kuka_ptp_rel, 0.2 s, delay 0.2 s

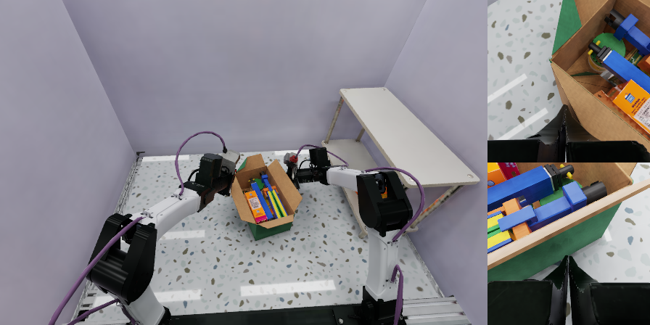R joints 8 124 83 -6 -62 -44, 470 -108 74, 21 91 -35, 97 -23 -2, 0. L joints -25 98 67 -2 5 5, 431 92 146, 71 -43 -56, -53 -85 -3, 0. Camera -89 68 812, 68 -4 -73, -6 -100 0

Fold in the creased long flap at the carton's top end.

R: PTP_REL {A1 0.11, A2 -0.05, A3 -0.48, A4 1.00, A5 0.12, A6 0.53}
L: PTP_REL {A1 -0.14, A2 -4.81, A3 -3.18, A4 -1.16, A5 0.08, A6 -0.25}
